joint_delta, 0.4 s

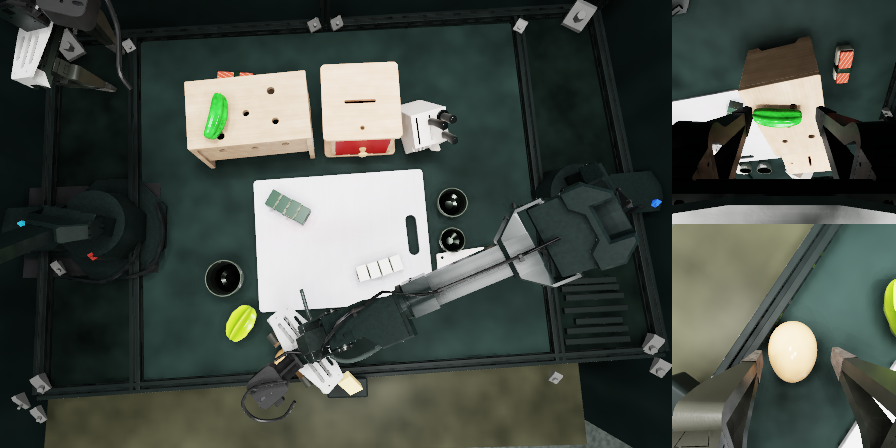R joints 20 41 -22 14 41 -22, -263 115 43, -33 46 -83, 81 58 0, 55. L joints 77 -25 23 -23 92 87, 199 327 245, -7 -38 -92, 98 -21 1, 54. Camera -120 19 734, 14 -1 -99, -6 -100 0

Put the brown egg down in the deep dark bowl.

R503514496503487493501 L500500500500500500501
